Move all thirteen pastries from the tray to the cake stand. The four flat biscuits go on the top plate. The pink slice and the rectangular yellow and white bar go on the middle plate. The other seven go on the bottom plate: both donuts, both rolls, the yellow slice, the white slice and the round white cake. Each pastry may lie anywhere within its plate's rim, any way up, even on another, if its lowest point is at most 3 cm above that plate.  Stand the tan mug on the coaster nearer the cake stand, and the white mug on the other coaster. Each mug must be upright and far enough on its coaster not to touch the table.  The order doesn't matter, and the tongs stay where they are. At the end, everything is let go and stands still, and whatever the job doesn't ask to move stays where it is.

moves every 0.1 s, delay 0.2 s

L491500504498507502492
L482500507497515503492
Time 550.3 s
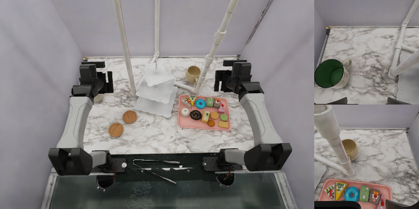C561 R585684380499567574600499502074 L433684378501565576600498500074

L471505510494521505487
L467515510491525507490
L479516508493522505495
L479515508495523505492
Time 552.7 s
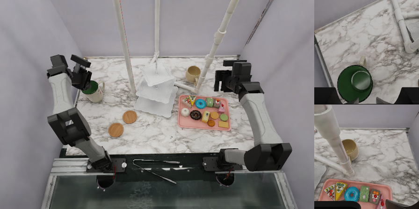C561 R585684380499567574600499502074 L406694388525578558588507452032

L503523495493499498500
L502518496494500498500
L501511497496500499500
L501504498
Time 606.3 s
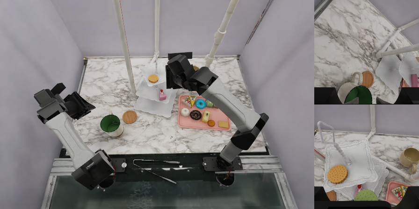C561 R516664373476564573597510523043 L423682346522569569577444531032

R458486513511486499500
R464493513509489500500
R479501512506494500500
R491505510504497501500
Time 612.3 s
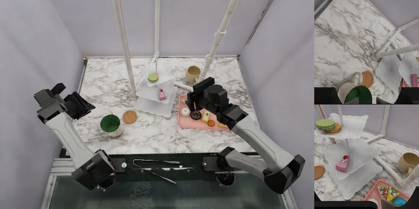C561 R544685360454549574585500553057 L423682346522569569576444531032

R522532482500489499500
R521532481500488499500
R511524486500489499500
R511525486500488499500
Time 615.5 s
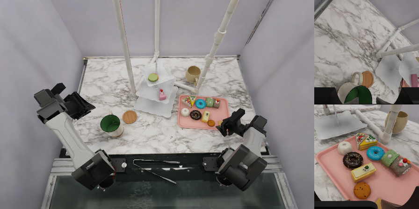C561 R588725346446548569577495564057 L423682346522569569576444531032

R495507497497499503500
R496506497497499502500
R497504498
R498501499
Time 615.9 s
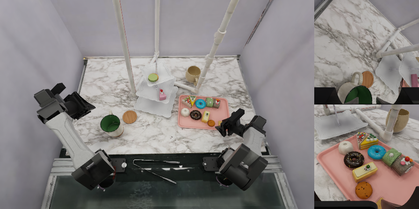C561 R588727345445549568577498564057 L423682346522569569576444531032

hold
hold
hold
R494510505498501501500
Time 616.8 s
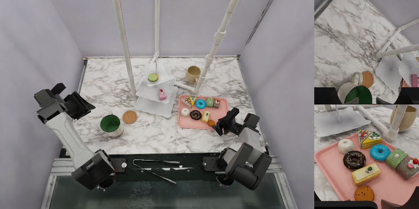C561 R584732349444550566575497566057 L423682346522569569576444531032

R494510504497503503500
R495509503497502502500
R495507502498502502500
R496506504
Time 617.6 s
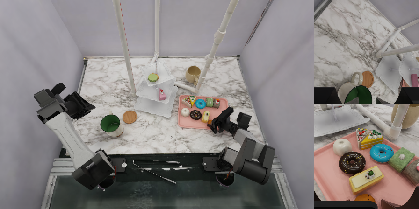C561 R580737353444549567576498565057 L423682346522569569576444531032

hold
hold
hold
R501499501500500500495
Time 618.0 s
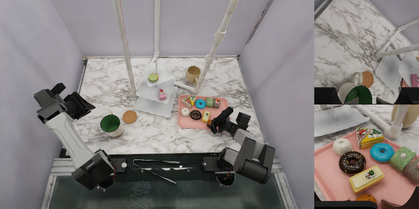C561 R580738353444549567577499564057 L423682346522569569576444531032

R501499501500500500495
R506490507504500498490
R511482514508501497490
R511472513509500496495
R510465512510498496490
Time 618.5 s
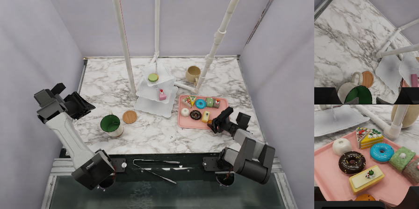C561 R580737353445549567577499564046 L423682346522569569576444531032

R510455508508498497495
R509449504506499498495
R495443511505497500495
R483440520504495502505
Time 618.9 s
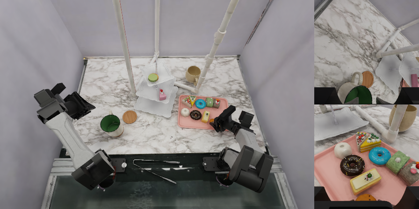C561 R581731352445550567577499564042 L423682346522569569576444531032

R471443530502493504500
R466448534500493506500
R464451536499494506500
R465450537500494506500
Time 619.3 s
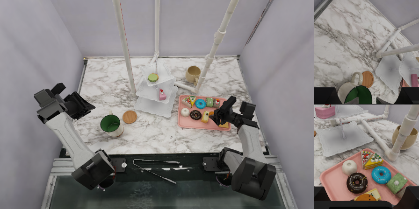C561 R575715358439547564571497570042 L423682346522569569576444531032

R464448537501494506500
R464447538502494506500
R463448536502493506500
R463449535502492506500
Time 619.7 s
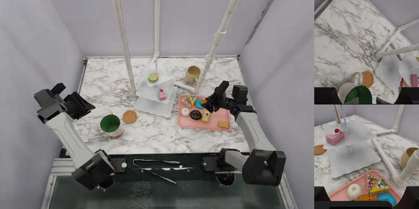C561 R562701369430544556563501577042 L423682346522569569576444531032

R462450534502492506500
R461451532502491506500
R459453530502491507500
R457453530502491507500
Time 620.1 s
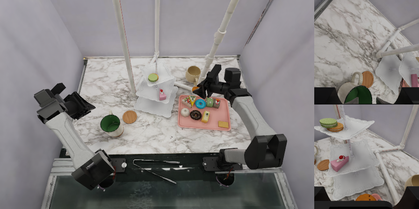C561 R549686380423539550555502583042 L423682346522569569576444531032

R455455528502491507500
R454455527502490507500
R453458526502491507500
R452460525502491507500
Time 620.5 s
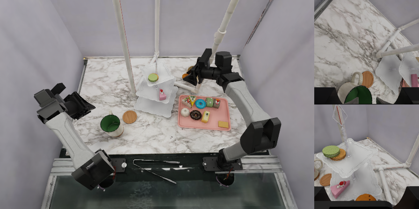C561 R534673391417533544547502588042 L423682346522569569576444531032

R455467521501493506500
R459473518501494505500
R465479516500496505500
R470497515499497503500
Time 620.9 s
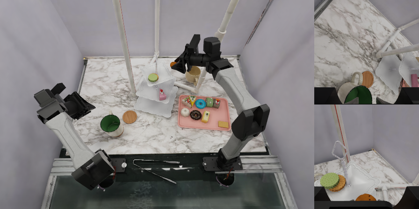C561 R519662400412527538540501592042 L423682346522569569576444531032

R475512513
R479519512
R483519510
R488521507498500500500
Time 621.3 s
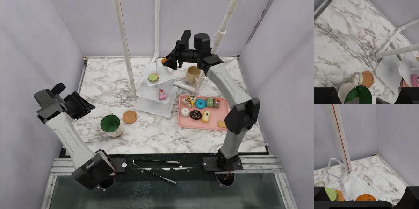C561 R509662403409524535536502593042 L423682346522569569576444531032

R491524505498499500500
R493525504497499500500
R494524503497499499500
R494521503497499499500
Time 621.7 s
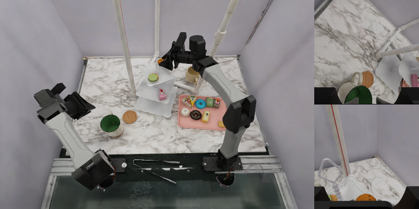C561 R505665405409522535536500593042 L423682346522569569576444531032

R495516502
R497509501
R498503500499499500500
R499503501
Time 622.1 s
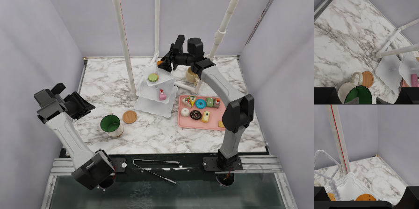C561 R504668405409522534535500594042 L423682346522569569576444531032

R499503501
R499503501
R499503501
R499503501
R499503501
R499503501
R499503501
R499502500
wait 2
R500498499
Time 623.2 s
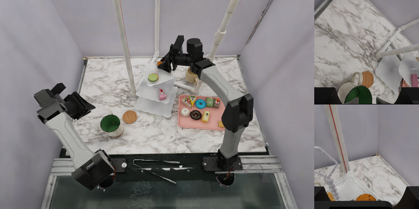C561 R503669406409523534535501594042 L423682346522569569576444531032

R500498500
hold
hold
hold
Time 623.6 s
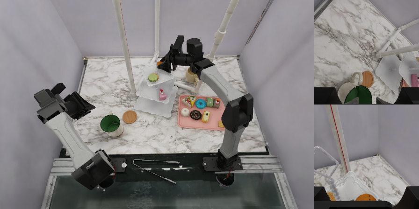C561 R503669405409523533535501594042 L423682346522569569576444531032

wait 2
R500498501501501500516
R500498501501501500516
R505480500505501502511
R509461499509501503500
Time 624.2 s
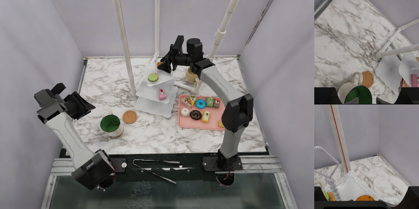C561 R503669405408523533534501594054 L423682346522569569576444531032

R513447495511500504500
R516438490512499504500
R526439484510499501500
R533439480510499499500
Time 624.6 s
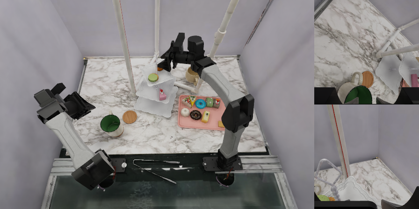C561 R503663406408520534534499594058 L423682346522569569576444531032

R538458478510499497500
R539477477509498495500
R539497475506498492500
R529506480504498493500
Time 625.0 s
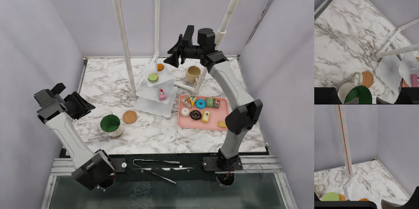C561 R513652401408521534534496594058 L423682346522569569576444531032

R528515482503498492500
R530520480502498491500
R536522477502499490500
R529512482505499493500
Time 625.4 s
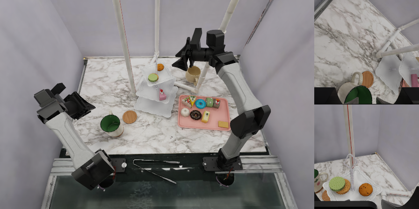C561 R522655396410529533533494594058 L423682346522569569576444531032

R528510481506498492500
R530515478504498491500
R535521476503498489500
R528515483504499492500
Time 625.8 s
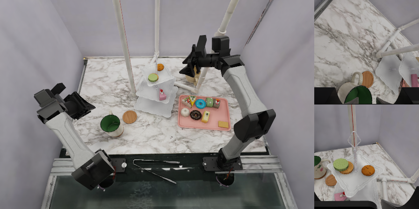C561 R531662391413537532532493595058 L423682346522569569576444531032

R528515483505498491500
R531518480504498490500
R536523478503499488500
R530517484505499490500
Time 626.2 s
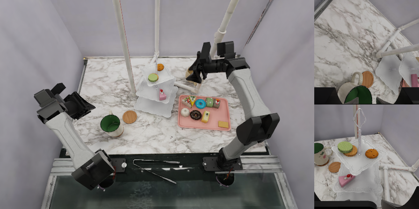C561 R539669386416546530530493595058 L423682346522569569576444531032

R530519484505499489495
R533522482504499488495
R538526479502499487492
R531520483503499488500
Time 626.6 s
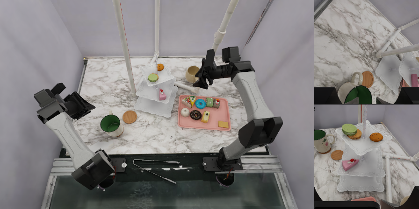C561 R548675381420553528528492596052 L423682346522569569576444531032

R531520483504498488500
R533522480503498487500
R538526477502499486500
R532521482502498488500
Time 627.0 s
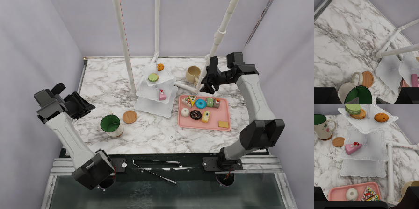C561 R557682377425560527527491596047 L423682346522569569576444531032

R532521481502497488500
R534523479502497487500
R538527475500497486500
R530521479501497488500
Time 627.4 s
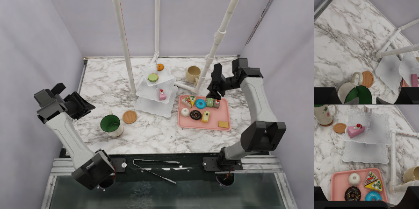C561 R566689372431567525525490596047 L423682346522569569576444531032

R531520480501496488500
R533522477500496487500
R538525474499496486500
R530521478500496488500
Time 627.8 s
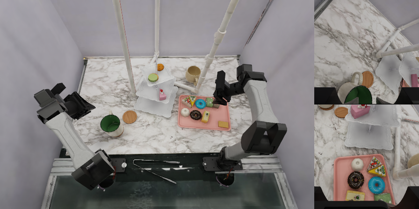C561 R575696367437574523523490597047 L423682346522569569576444531032

R530520477499496488500
R532521475498496488500
R537524471497496487500
R530520475498495488500
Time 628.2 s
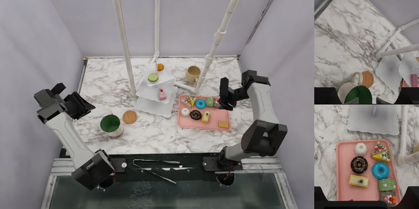C561 R584702362443580520521491597047 L423682346522569569576444531032

R529520476498495488500
R531521475497495489500
R535524473496496488500
R526519478497495490500
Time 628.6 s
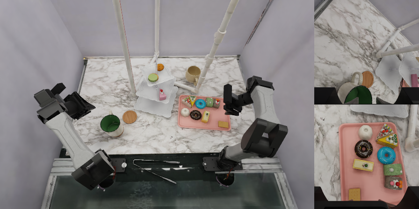C561 R594709357450585517519492598047 L423682346522569569576444531032

R520520481497495492500
R517521484497496494500
R516523483496497495500
R513521485496497496500
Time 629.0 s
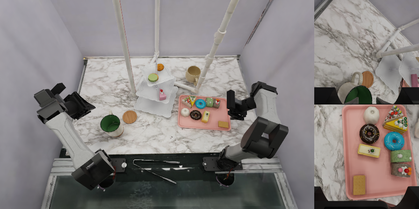C561 R601714352456589514517493598047 L423682346522569569576444531032

R506519488496498497500
R501517490496498498500
R497516490496498499500
R496516490496499499500
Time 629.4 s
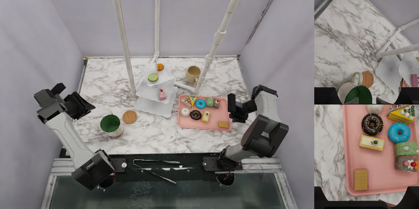C561 R604718351458590512516494599047 L423682346522569569576444531032

R495515491496499499500
R494515491495499500500
R494514491495499500500
R495512490496499500500
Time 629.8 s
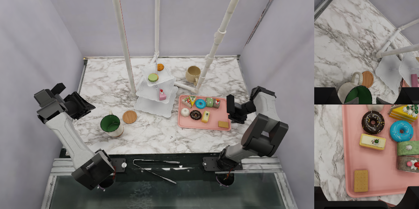C561 R604721351458590512516495599047 L423682346522569569576444531032

R496509490496499499500
R496507491497499499500
R497507491497499499500
R498507491497499499500
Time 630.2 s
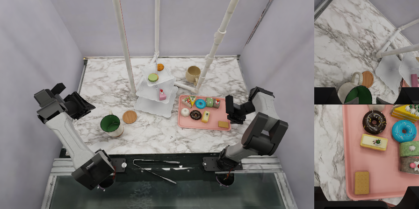C561 R603723351457590510516496599047 L423682346522569569576444531032

R497507491497499499500
R498504493
R500502496
hold
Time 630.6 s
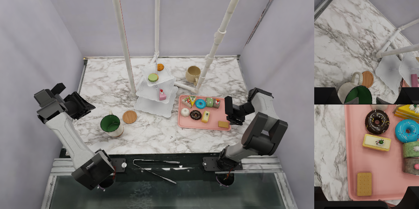C561 R603724349457590508515498599047 L423682346522569569576444531032

hold
hold
R500498501
R500498501
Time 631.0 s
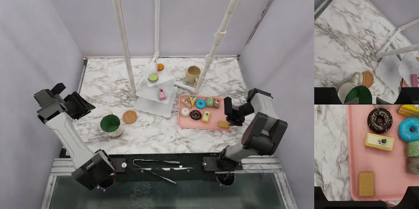C561 R603725348458590507515500599047 L423682346522569569576444531032

R500498501
hold
hold
hold
hold
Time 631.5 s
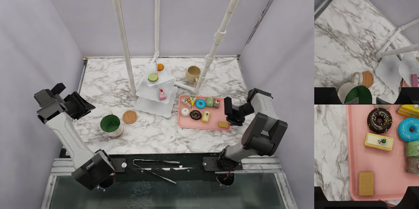C561 R603725349458590507515499599047 L423682346522569569576444531032

R495510502500501501500
R491519503
R488522499498501502500
R489521497497502503500
R491520498497502503500
R492519498497501503500
